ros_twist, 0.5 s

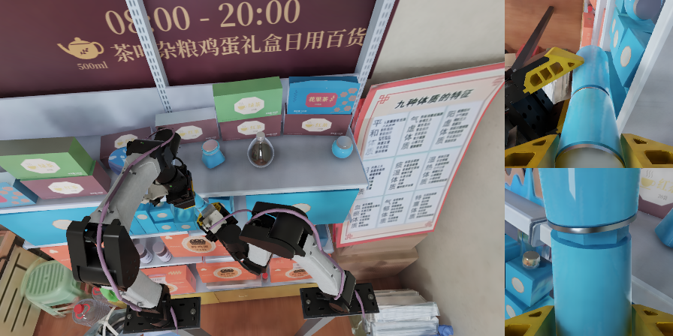R 285 119 10, 82 56 -10, 57 -79 24, 41. L 286 154 113, 5 -25 -97, 99 15 1, 34. Camera -153 -19 867, 57 -2 -82, -7 -100 -3

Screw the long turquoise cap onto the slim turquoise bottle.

right_twist: {linear: {x: 0.000, y: -0.001, z: -0.006}, angular: {x: 0.00, y: 0.01, z: 0.00}}
right_gripper: {position: 0.000}
left_twist: {linear: {x: -0.001, y: -0.002, z: -0.010}, angular: {x: 0.01, y: -0.07, z: -0.29}}
left_gripper: {position: 0.033}
